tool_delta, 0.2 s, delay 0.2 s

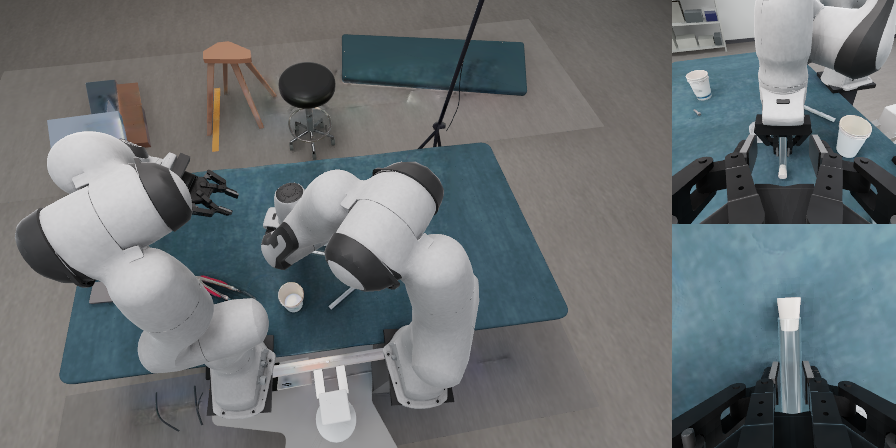R -120 1061 493, -2 100 1, 19 0 98, 19. L -296 838 527, 89 42 -17, -19 1 -98, 47. Camera 1095, 0 88 48, 100 0 0

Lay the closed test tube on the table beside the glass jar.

R506499512501498501482 L500498500500500498499
